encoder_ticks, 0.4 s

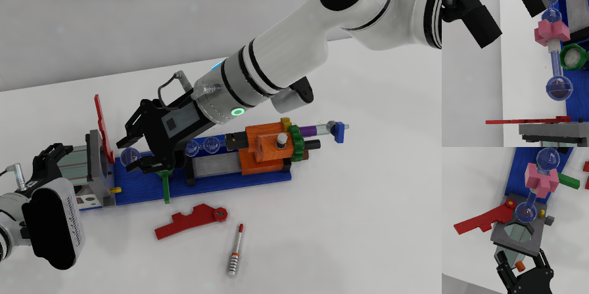R joints 91 88 2 50 2 42 69, 395 122 236, 0 73 -69, -93 -25 -26, 25. L joints -3 -108 -87 -92 136 -46 -261, 447 236 109, 69 -26 -67, -70 -1 -72, 56. Camera 110 55 785, 45 -7 -89, -15 -99 0
3088,3053,2066,2618,2070,2528,2832,25,2017,817,1053,1000,3599,1523,-921,56

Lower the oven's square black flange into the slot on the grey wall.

3088,3053,2066,2618,2070,2528,2832,26,2013,827,1053,1001,3588,1513,-921,62
